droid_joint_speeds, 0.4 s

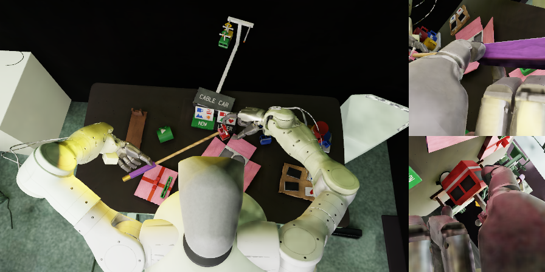R joints 65 -39 10 67 -93 11 34, 465 -75 126, -37 67 -64, -88 -47 2, 58, tips -38 -63 203, -36 -130 203, -15 -76 100, 4 -80 92, 22 -87 79. L joints 127 -47 -82 92 11 47 -17, 300 233 163, -50 -86 -9, 2 9 -100, 17, tips -31 91 192, -31 116 192, -12 79 98, 5 80 91, 25 86 80. Camera 5 4 1310, 34 2 -94, 4 -100 -1

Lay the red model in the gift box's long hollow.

[-0.02, 0.02, -0.01, 0.00, -0.01, -0.02, -0.02, 0.37, 0.000, 0.000, 0.000, 0.000, 0.000, 0.000, 0.000, 0.000, 0.000, 0.000, 0.000, 0.000, 0.000, 0.000, 0.000, 0.00, 0.00, 0.00, 0.00, 0.00, 0.00, 0.00, 1.00, 0.000, 0.000, 0.000, 0.000, 0.000, 0.000, 0.000, 0.000, 0.000, 0.000, 0.000, 0.000, 0.000, 0.000, 0.000]
